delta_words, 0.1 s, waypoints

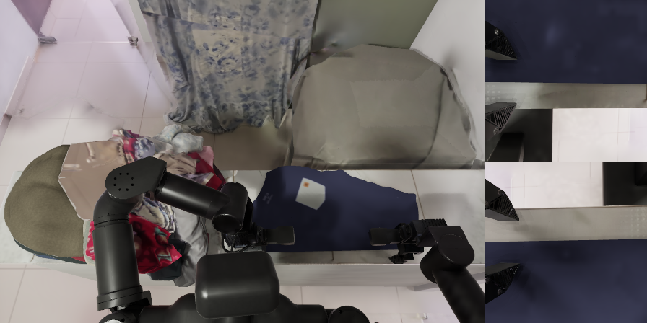R 483 1085 215, 4 100 1, -1 -1 100, 54. L 67 1086 209, 30 95 0, 1 0 -100, 55. Camera 1103, -1 89 45, 100 1 0

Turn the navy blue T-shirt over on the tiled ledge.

R left 1 down 1 ccw 1 close 54 L up 2 near 1 tipaway 0 close 55
